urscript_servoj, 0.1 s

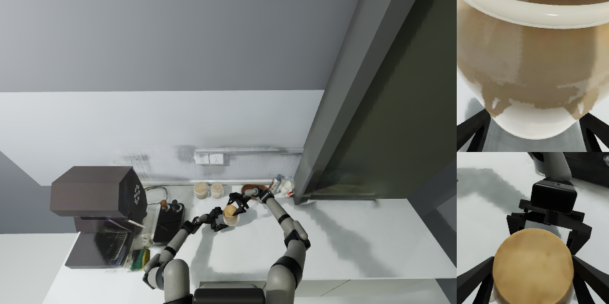R joints -45 26 -43 -68 14 -10 -86, 485 -15 159, -35 70 -62, 90 44 -1, 68. L joints -14 33 -32 -88 14 -1 -53, 480 19 45, 16 -89 -42, -98 -18 1, 84. Camera -87 1 1227, 70 0 -72, 0 -100 0
servoj([-0.7887, 0.4493, -0.7424, -1.1910, 0.2363, -0.1669, -1.5067]) # right
rq_move(62) # right
servoj([-0.2461, 0.5825, -0.5505, -1.5411, 0.2378, -0.0100, -0.9279]) # left
rq_move(17) # left

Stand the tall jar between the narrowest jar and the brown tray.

servoj([-0.7874, 0.4586, -0.7464, -1.2036, 0.2352, -0.1681, -1.4911]) # right
rq_move(108) # right
rq_move(0) # left
